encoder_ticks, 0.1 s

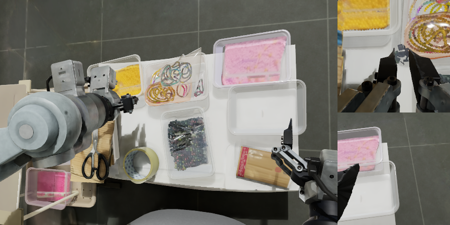R joints 24 12 -94 130 93 10 54, 454 -296 201, 79 -7 -61, -9 -100 0, 92. L joints -10 -57 57 -92 -143 21 -75, 509 100 111, 20 2 -98, 9 -100 -1, 13. Camera 448 -200 700, 4 33 -94, 1 -94 -33
2324,2189,974,3529,3104,2162,2664,92,1940,1402,2700,1001,420,2285,1194,13

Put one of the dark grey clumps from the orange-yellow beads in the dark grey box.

2324,2189,974,3529,3104,2162,2664,92,1934,1361,2731,927,401,2192,1150,0
